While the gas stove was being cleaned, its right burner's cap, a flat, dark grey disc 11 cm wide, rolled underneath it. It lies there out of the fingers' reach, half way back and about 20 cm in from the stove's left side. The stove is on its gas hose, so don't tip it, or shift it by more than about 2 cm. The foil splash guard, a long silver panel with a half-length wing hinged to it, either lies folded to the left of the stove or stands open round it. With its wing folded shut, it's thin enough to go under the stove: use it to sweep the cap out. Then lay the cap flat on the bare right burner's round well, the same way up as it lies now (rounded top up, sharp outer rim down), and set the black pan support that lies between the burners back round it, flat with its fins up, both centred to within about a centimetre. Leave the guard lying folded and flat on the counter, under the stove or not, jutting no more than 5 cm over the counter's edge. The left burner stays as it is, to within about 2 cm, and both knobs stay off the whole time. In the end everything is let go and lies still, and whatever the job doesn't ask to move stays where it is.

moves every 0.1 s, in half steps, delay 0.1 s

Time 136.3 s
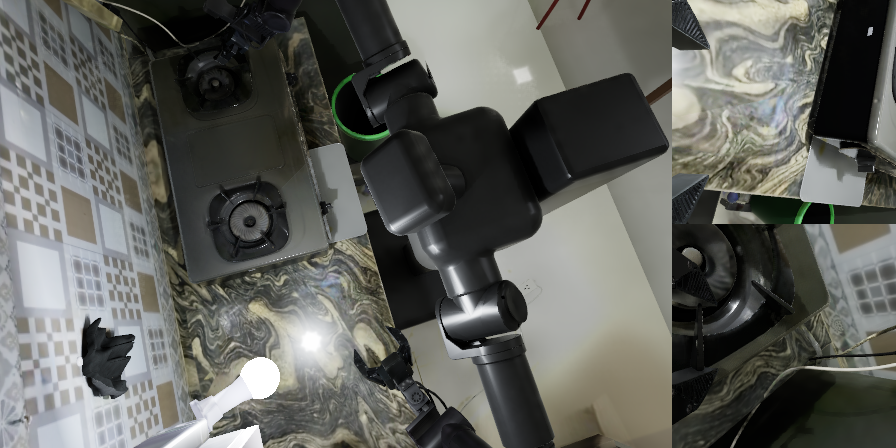C577 R406799457438577517525499597056e489678429 L517825246456565562582500558103e577709186

hold
R500514500
R498526500
R502530500
R504524501
R502518500
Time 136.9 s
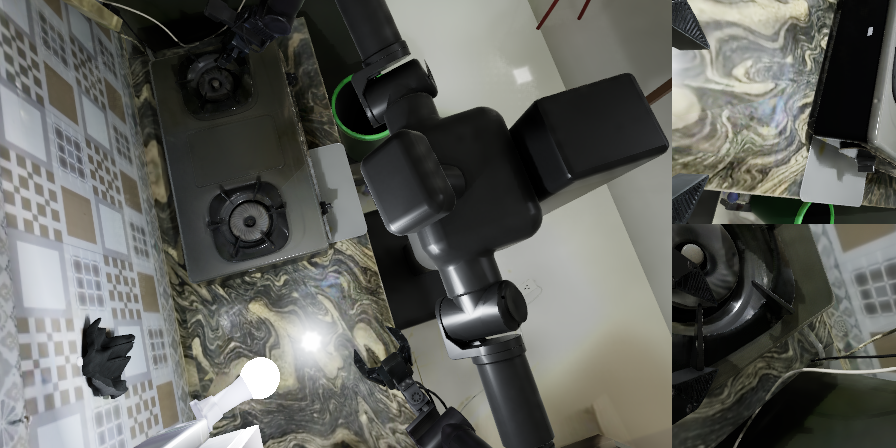C577 R406803457438577517525499597056e489681430 L517825246456565562582500558103e577709186

R502516500
R502516500
R503516503
R503514503
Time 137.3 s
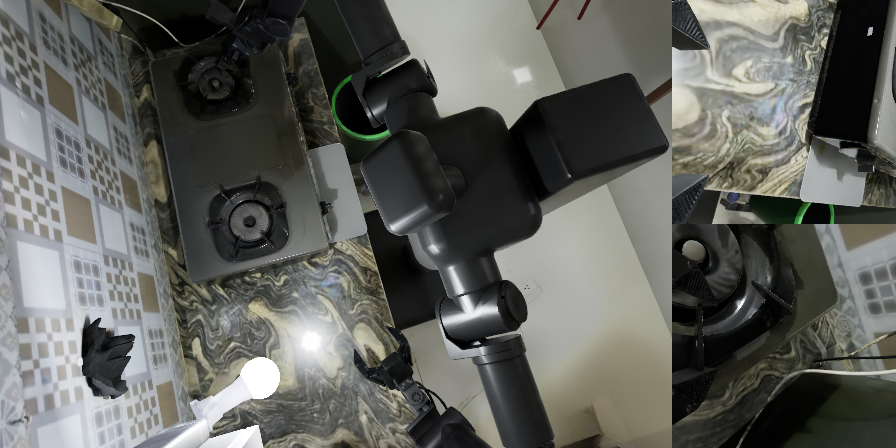C577 R405805457438577517525499597056e489684431 L517825246456565562582500558103e577709186

R504514501
R502514500
R504510501
R504504501
